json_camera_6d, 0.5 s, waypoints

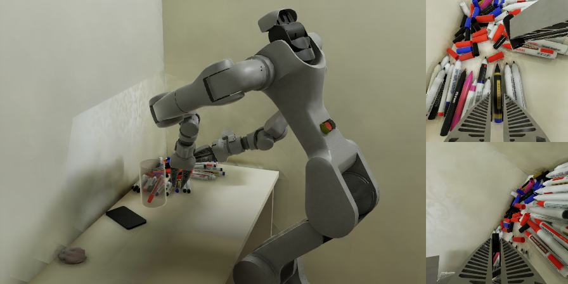R -97 69 2145, -93 26 26, 37 69 63, 14. L -147 177 2093, -18 75 64, 98 18 7, 23. Base. Camera 894, 0 -94 -34
{"right": {"position": [-0.097, 0.069, 2.145], "rotation": [0.017, -0.679, 0.734, 0.368, 0.687, 0.626], "gripper": 0.014}, "left": {"position": [-0.147, 0.177, 2.093], "rotation": [0.064, -0.638, 0.768, 0.981, 0.183, 0.069], "gripper": 0.023}, "base": [0.000, 0.000, 0.000]}

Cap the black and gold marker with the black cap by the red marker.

{"right": {"position": [-0.097, 0.069, 2.145], "rotation": [0.016, -0.678, 0.735, 0.368, 0.687, 0.626], "gripper": 0.000}, "left": {"position": [-0.146, 0.178, 2.094], "rotation": [0.065, -0.638, 0.767, 0.981, 0.183, 0.069], "gripper": 0.000}, "base": [0.000, 0.000, -0.001]}
